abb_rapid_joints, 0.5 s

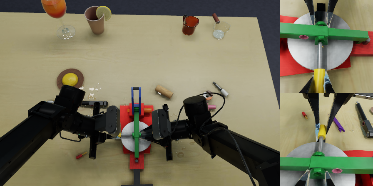R joints 19 116 59 7 -63 -48, 341 -25 46, -2 94 -34, 100 2 -1, 18. L joints -18 112 75 -38 43 66, 342 66 47, -4 -70 -71, -100 0 6, 13. Camera 158 -11 746, 42 0 -91, -1 -100 0
T_ROB_R: MoveAbsJ [19.2,116.1,58.9,6.9,-62.9,-48.4], vmax, fine, tool0;
T_ROB_R: g_MoveTo 17.5;
T_ROB_L: MoveAbsJ [-17.7,112.3,74.7,-38.0,43.1,65.5], vmax, fine, tool0;
T_ROB_L: g_MoveTo 12.7;

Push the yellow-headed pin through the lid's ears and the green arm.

T_ROB_R: MoveAbsJ [19.2,116.0,58.9,6.9,-63.0,-48.4], vmax, fine, tool0;
T_ROB_R: g_MoveTo 0.0;
T_ROB_L: MoveAbsJ [-18.9,116.2,80.7,-43.6,45.2,62.8], vmax, fine, tool0;
T_ROB_L: g_MoveTo 0.0;
